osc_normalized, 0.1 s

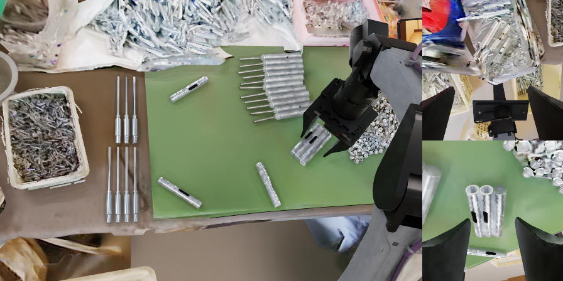R 357 -372 26, -3 0 -100, -71 -70 3, 53. L 272 355 315, 46 -1 -89, 1 -100 1, 87. Camera -1 1 870, 38 -18 -91, -7 -98 17

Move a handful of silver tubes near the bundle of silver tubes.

[-0.006, 0.016, 0.056, -0.004, -0.007, 0.047, -0.22, 0.000, 0.000, 0.000, 0.000, 0.000, 0.000, -1.00]
